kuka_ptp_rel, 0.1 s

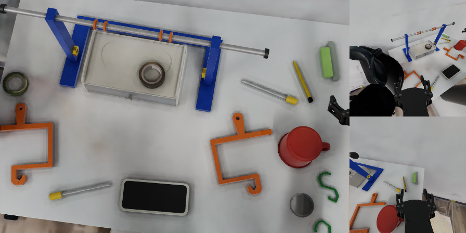R joints -3 13 23 -115 -14 54 51, 468 -335 147, 79 21 -57, 25 -97 0, 70. L joints 80 35 -84 -125 -56 30 -50, 259 438 249, 75 -30 -59, -38 -93 0, 70. Camera 129 14 1100, 25 3 -97, 13 -99 0

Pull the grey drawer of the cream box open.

L: PTP_REL {A1 -0.60, A2 0.02, A3 1.74, A4 -1.04, A5 -0.66, A6 0.39, A7 2.12}
L: GRIP(32.4)
